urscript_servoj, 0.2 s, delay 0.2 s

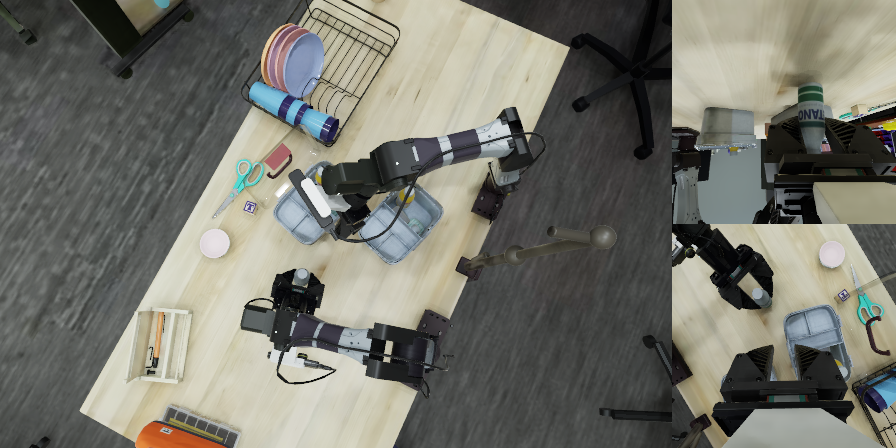R joints 39 107 106 -56 -11 -17, 350 88 211, 28 49 -83, 87 -50 0, 36. L joints 15 106 73 -54 38 -88, 361 225 72, 20 -58 -79, 97 23 7, 39. Camera 239 257 1244, 9 -16 -98, -90 -45 -1
servoj([0.6885, 1.8740, 1.8418, -0.9760, -0.1947, -0.3054]) # right
rq_move(157) # right
servoj([0.2637, 1.8540, 1.2655, -0.9340, 0.6560, -1.5315]) # left
rq_move(148) # left

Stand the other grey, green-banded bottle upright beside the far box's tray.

rq_move(158) # right
servoj([0.2505, 1.8742, 1.3082, -1.0068, 0.6944, -1.5819]) # left
rq_move(255) # left
